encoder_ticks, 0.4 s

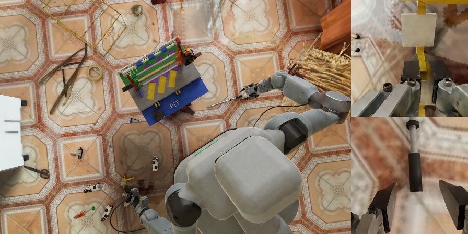R joints -88 33 9 72 0 19 -39, 165 -396 23, 13 47 -88, 96 -27 0, 48. L joints 111 -67 -47 -68 19 -18 -7, 89 571 22, 67 30 -68, -31 -72 -62, 8. Camera 223 91 1533, 4 -3 -100, -56 -83 0
1046,2421,2146,2868,2052,2261,1602,48,3313,1280,1513,1278,2266,1845,1973,8

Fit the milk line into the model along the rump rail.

1063,2440,2136,2851,2038,2261,1600,48,3313,1280,1513,1278,2266,1845,1973,0
